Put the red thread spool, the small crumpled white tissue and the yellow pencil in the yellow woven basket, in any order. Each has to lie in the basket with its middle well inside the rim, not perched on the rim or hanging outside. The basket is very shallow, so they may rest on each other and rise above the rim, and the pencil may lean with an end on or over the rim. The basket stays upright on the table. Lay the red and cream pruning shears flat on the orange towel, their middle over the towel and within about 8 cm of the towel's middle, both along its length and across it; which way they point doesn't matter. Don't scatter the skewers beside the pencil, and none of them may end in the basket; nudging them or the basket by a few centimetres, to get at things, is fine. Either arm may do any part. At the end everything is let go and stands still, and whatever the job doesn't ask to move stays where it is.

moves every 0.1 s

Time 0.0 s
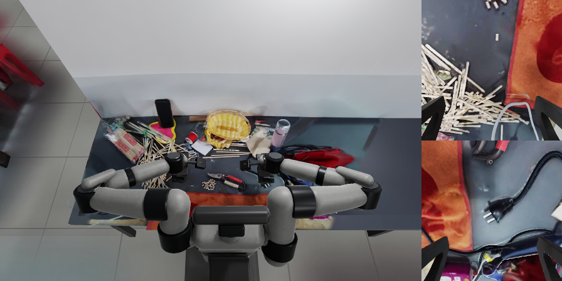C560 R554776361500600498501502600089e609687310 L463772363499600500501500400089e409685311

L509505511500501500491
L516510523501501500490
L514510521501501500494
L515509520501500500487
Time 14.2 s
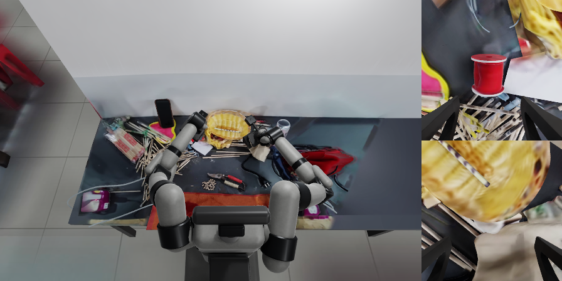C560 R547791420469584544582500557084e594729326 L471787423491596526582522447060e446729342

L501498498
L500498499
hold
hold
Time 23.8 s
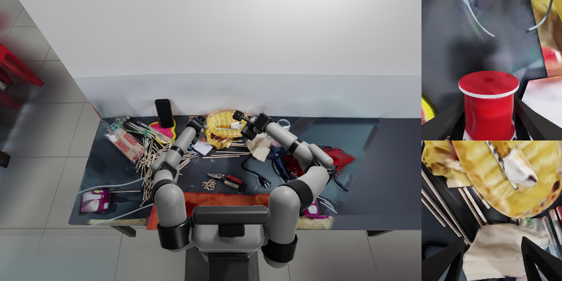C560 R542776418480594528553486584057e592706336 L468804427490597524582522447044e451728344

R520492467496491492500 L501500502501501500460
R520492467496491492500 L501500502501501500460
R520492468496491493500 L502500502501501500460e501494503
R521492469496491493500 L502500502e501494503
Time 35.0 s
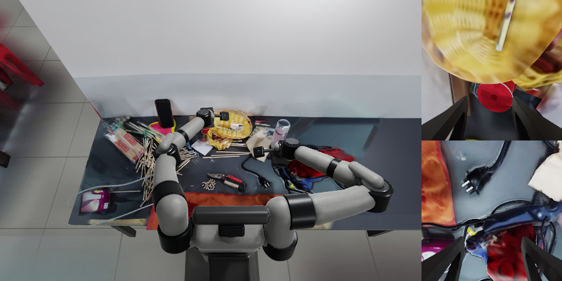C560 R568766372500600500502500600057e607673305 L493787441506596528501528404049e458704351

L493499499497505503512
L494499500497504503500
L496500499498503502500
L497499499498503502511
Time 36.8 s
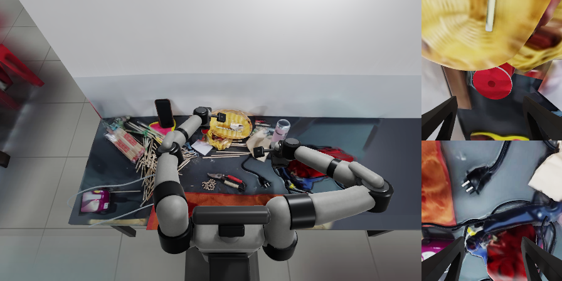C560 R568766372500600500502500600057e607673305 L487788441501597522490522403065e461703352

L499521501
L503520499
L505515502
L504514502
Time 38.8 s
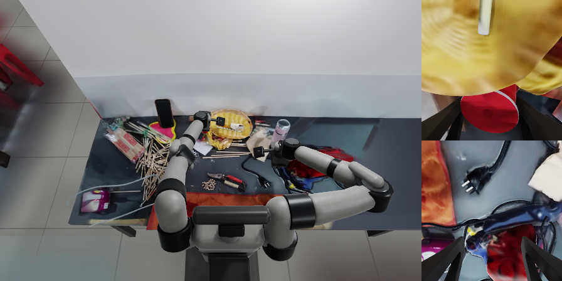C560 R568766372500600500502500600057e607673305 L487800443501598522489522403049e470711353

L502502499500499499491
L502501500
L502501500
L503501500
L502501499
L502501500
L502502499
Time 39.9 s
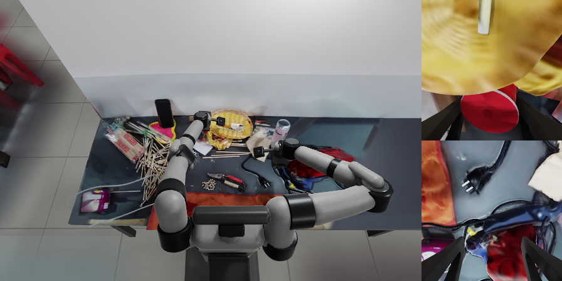C560 R568766372500600500502500600057e607673305 L488800443501598522489522403049e470711353

L502502499
L501502500
L501502499
L502502499
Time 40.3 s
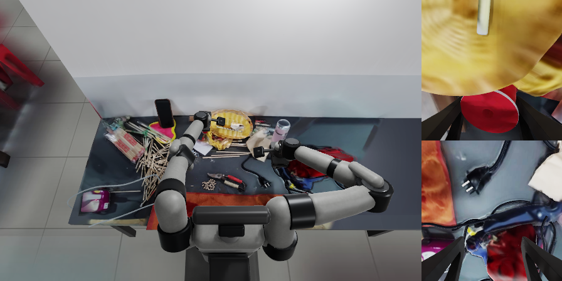C560 R568766372500600500502500600057e607673305 L488800443501598522489522403049e470711353

hold
hold
hold
hold
L495494499
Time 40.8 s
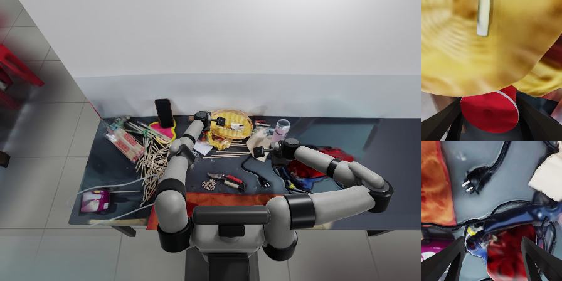C560 R568766372500600500502500600057e607673305 L488800442502598521489521403049e469710353

L489487497
L487468499
L486449505
L502438511505501500490
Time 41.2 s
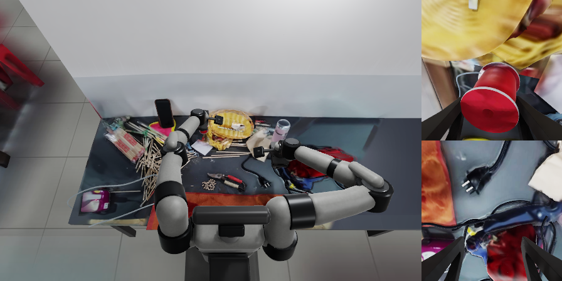C560 R568766372500600500502500600057e607673305 L485793439501598518490518402049e465702352

L516440510505502500490
L528467507504503500490
L534489507503504500490
L539501506504504500490
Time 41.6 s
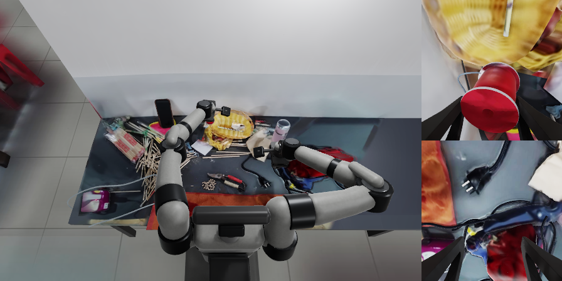C560 R568766372500600500502500600057e607673305 L495777443503597525486526404049e466695352

L528503504503503499490
L527505505503503499490
L529507509504503500490
L532510508503503500490
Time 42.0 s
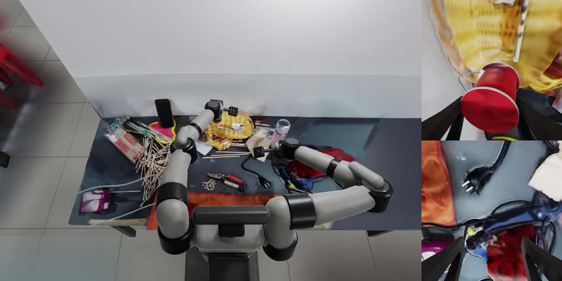C560 R568766372500600500502500600057e607673305 L504779447503596529485529406049e475698353

L534515503502504499490
L526518501501503499490e514520501
L513522500
L505520499
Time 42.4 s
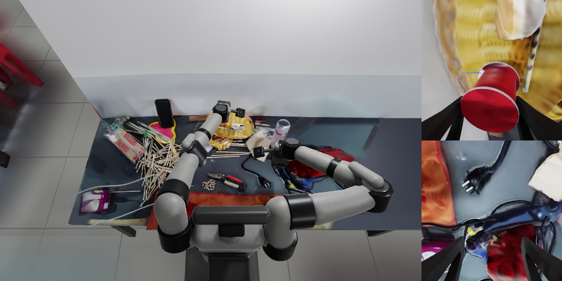C560 R568766372500600500502500600057e607673305 L512785449504595532483532407049e481705353

L506515498
L509509499
L510506501
L507506500
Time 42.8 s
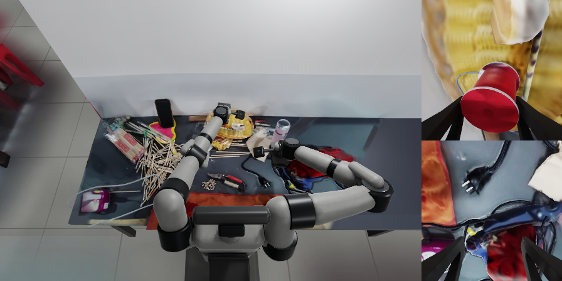C560 R568766372500600500502500600057e607673305 L513788449504595531484532406049e481711353

L506507499
L505505500
L506504501
L506504501
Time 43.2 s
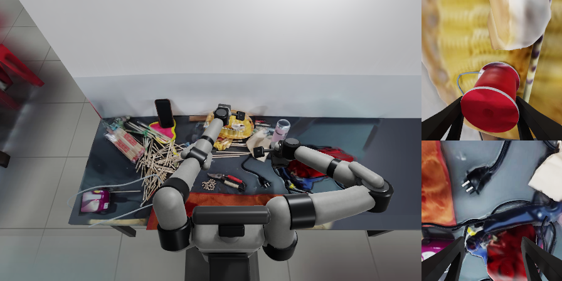C560 R568766372500600500502500600057e607673305 L513791449504595531483531407049e482715352

L506502500
L505500499
L503499500
L501498501
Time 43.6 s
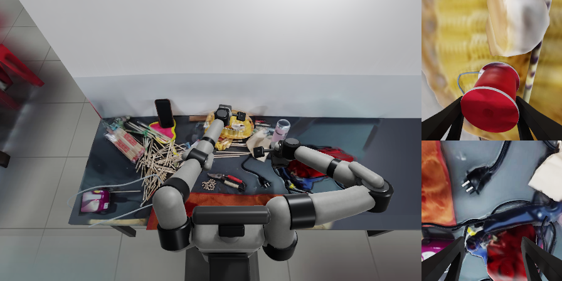C560 R568766372500600500502500600057e607673305 L514792449505595531483531406049e483717352

L501498501
L501498501
L501498501
L501498501
L501498501
L500498501
L500498501
hold
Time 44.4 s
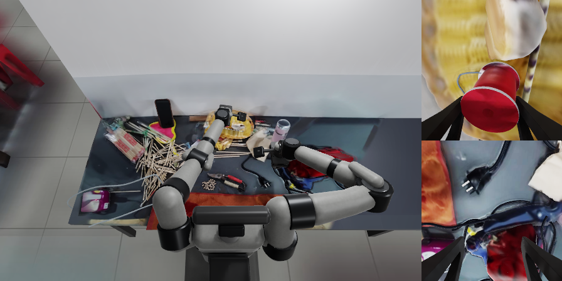C560 R568766372500600500502500600057e607673305 L515792448505595530483531406049e483717352

L500498502
L501498502
L500498501
L503500499
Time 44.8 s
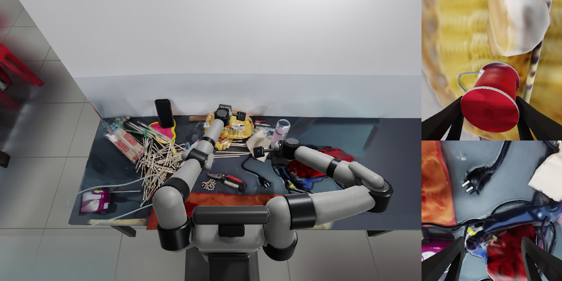C560 R568766372500600500502500600057e607673305 L515792449505595531483531407049e483717352

hold
hold
L498498502
L498498502
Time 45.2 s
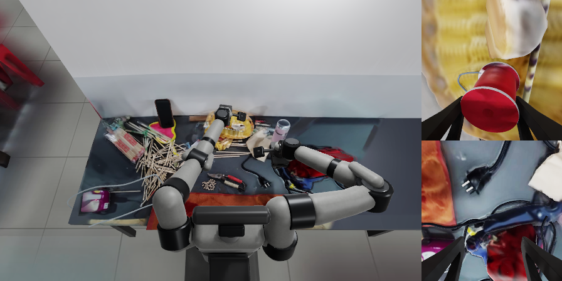C560 R568766372500600500502500600057e607673305 L515792449505595531483531407049e483717352

hold
hold
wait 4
L501499500501496499490
L501499500503491498490
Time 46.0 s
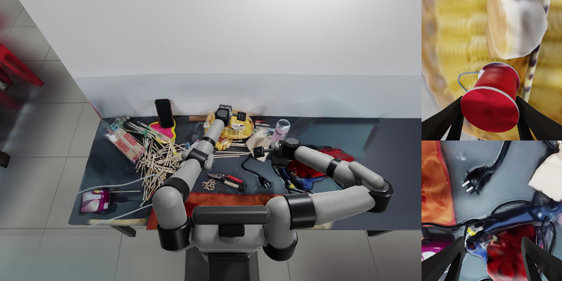C560 R568766372500600500502500600057e607673305 L516791448505595531486532406049e483717352

L500500500503486498490
L496499501503483498490
L496501499504482498490
L500504496503483498490
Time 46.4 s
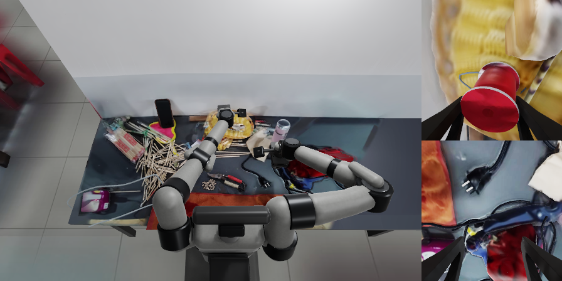C560 R568766372500600500502500600057e607673305 L514790449500593537508537407049e485716351

L502502497503485498490e512508496
L502502497503485498490
L501503497502487498490
L503502498502490498490
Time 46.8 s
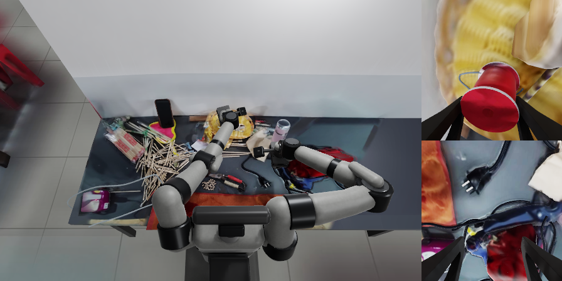C560 R568766372500600500502500600057e607673305 L514791448495592540526539412049e490718350

L506500499502495498516
L504501499501498499516
L500501499500499500513
hold
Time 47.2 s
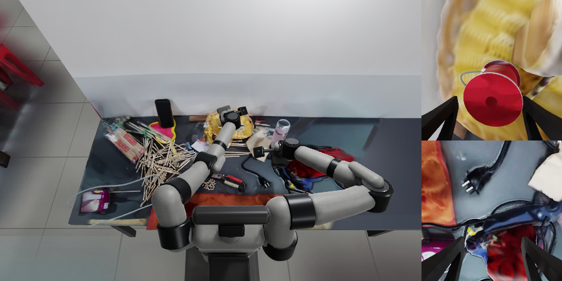C560 R568766372500600500502500600057e607673305 L515791448496591540528540413063e491719349

hold
hold
hold
L500488494
L501474488
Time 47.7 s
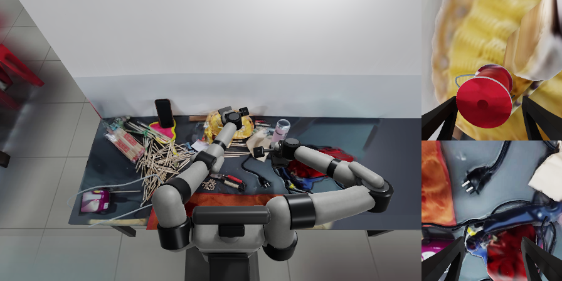C560 R568766372500600500502500600057e607673305 L517791447497592540529539413063e490719349

L485466492502497498491e451530494
L468467497504495496491e446538491
L463497497503495495482e459533489
L468520498501496495482
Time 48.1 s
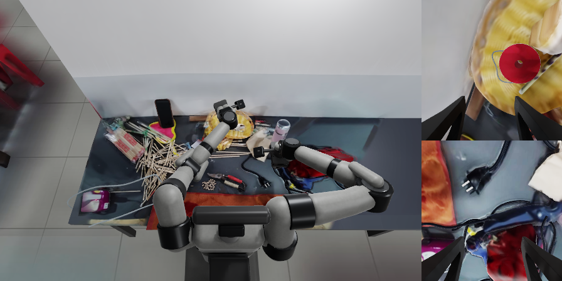C560 R568766372500600500502500600057e607673305 L510778447500588547536544417043e474728347

L479520501500498495482
L486507505502499496488
L493502505502500497493
L498503504502501498489
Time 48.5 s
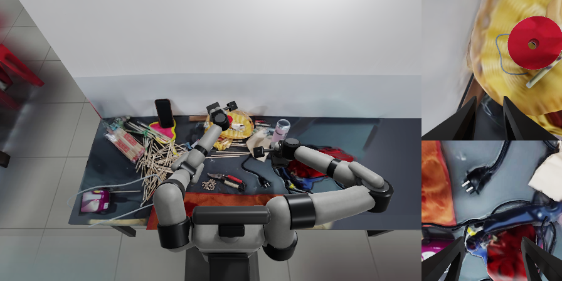C560 R568766372500600500502500600057e607673305 L503781448502588548539543419024e470732346

L498509501500501499491
L498509501500500499495
L498508501
L497510500
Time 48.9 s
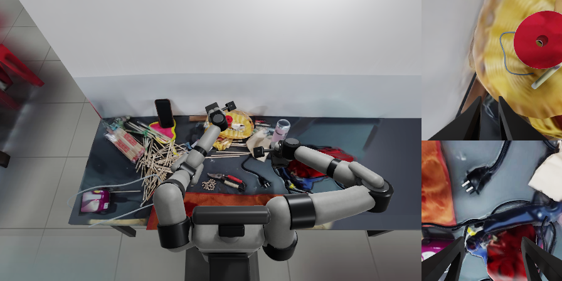C560 R568766372500600500502500600057e607673305 L502783449502587549540544420016e470733345

L499509500
L499508500
L501507500
L501506499
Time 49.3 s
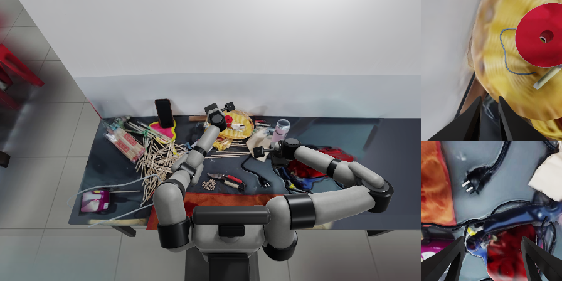C560 R568766372500600500502500600057e607673305 L501785450502587549540544420016e470733345

L502504499
L502503499
L502503499
L502503499
L502503499
L502503499
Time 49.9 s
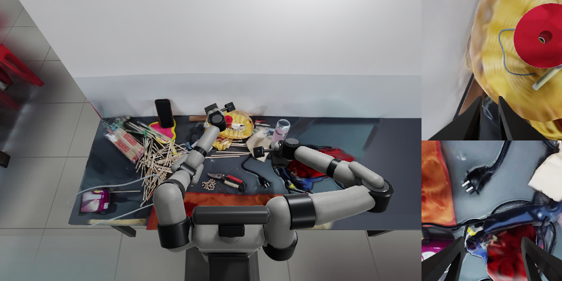C560 R568766372500600500502500600057e607673305 L501785450503587549540544420016e470733345

L501503499
L500502499
hold
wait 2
L506507501499499495500
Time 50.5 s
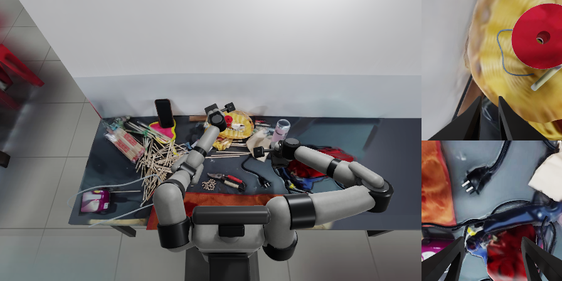C560 R568766372500600500502500600057e607673305 L502786450504587549540543419016e471733345

L512514502499498492500
L513518501498497492500
L514516501498498493500
L511510502499499495500
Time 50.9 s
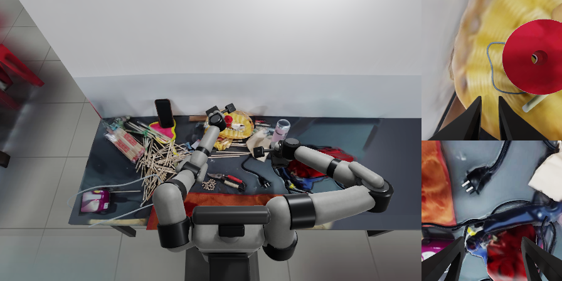C560 R568766372500600500502500600057e607673305 L505792450511588547547537420016e476733346

L508507503
L506505504
L503503505
L502496506
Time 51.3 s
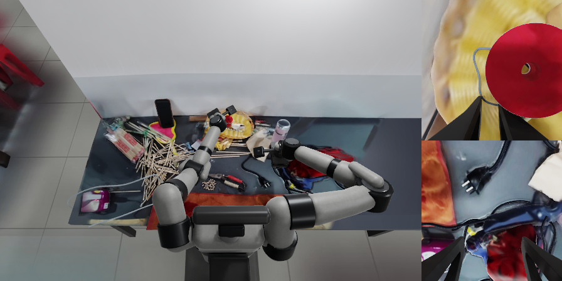C560 R568766372500600500502500600057e607673305 L507797450513588545548534419016e479730347

L502495507
L501498506
L501500505
L502499506
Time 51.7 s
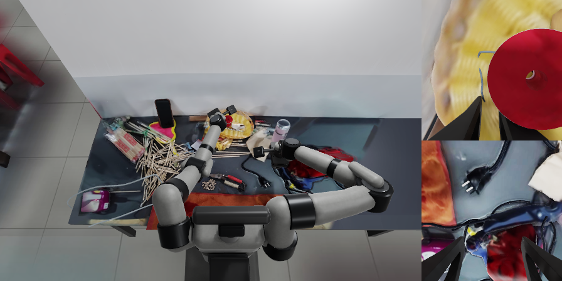C560 R568766372500600500502500600057e607673305 L507798452513588546548535420016e481727348

L502497505
L502496503
L501496502
L499497502
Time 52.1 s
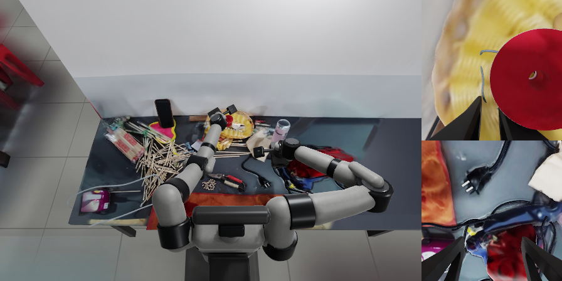C560 R568766372500600500502500600057e607673305 L508798452513588546548535420016e483724349

L498497502
L498497502
L499496502
L499497502
L498496502
L499496502
L499496502
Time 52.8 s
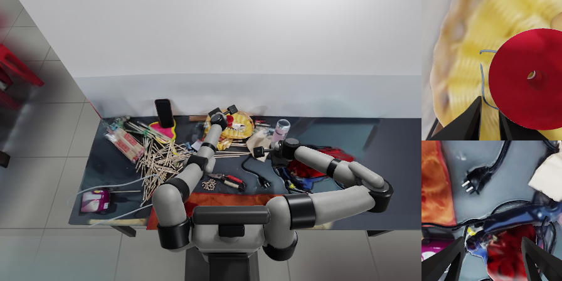C560 R568766372500600500502500600057e607673305 L509798452514588546547535419016e483724349

L498496502
L498496503
L497497502
L497496503
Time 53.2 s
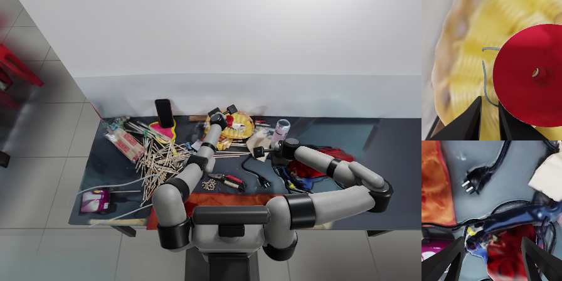C560 R568766372500600500502500600057e607673305 L508798452513588546548535419016e483724349

L498496503
L498496502
L499496502
L499496503
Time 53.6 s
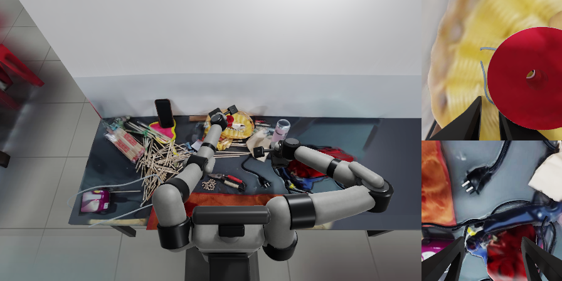C560 R568766372500600500502500600057e607673305 L509799452514588546547535419016e483724349

L498496503
L498496503
L500496502
L500496502e498502499
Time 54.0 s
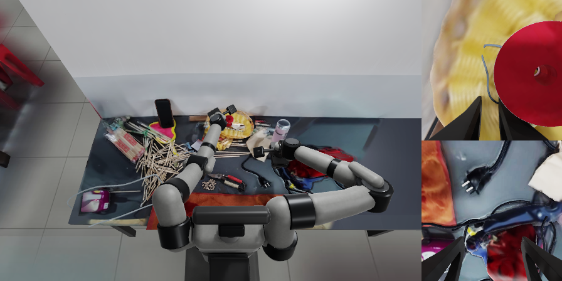C560 R568766372500600500502500600057e607673305 L508798452513588546549534420016e483724349

L499496502
L499496502
L498498501
L498498501
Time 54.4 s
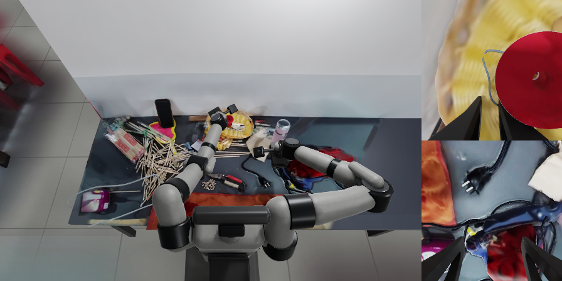C560 R568766372500600500502500600057e607673305 L509797453513587547548536420016e484724349

L498498501
L498498501
L498498501
L498498501
L498498501
L498499501
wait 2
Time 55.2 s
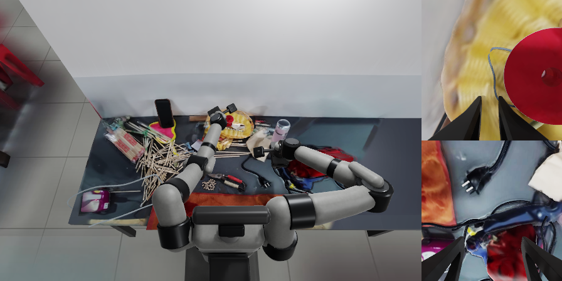C560 R568766372500600500502500600057e607673305 L508797454512587548548537420016e484724349

hold
hold
hold
L501502500
hold
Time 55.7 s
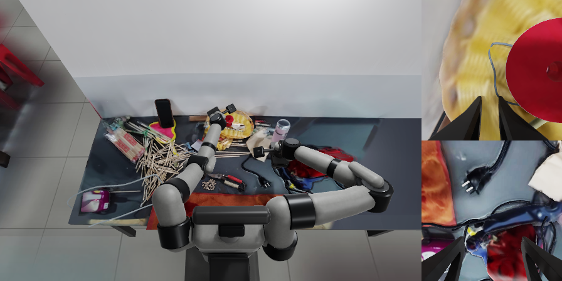C560 R568766372500600500502500600057e607673305 L507797453511587547548537420016e484724349

L504500500
L504499500
L502504502
L502505502502501500500
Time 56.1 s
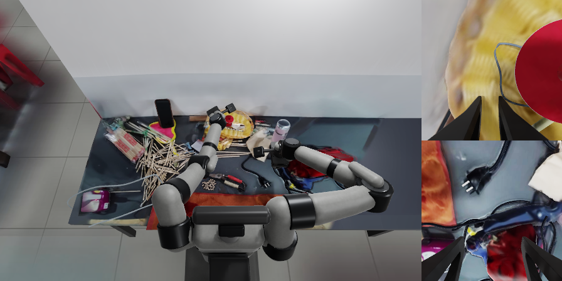C560 R568766372500600500502500600057e607673305 L506797454511587548548538421016e486724349

L507505498
L506503498
L502502499
L502502500
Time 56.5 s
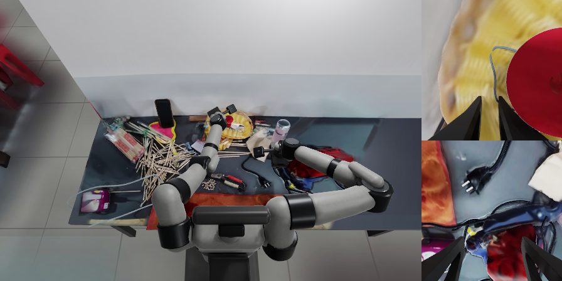C560 R568766372500600500502500600057e607673305 L507798454511587548548538421016e487724349

L500500500
L500500500
hold
hold
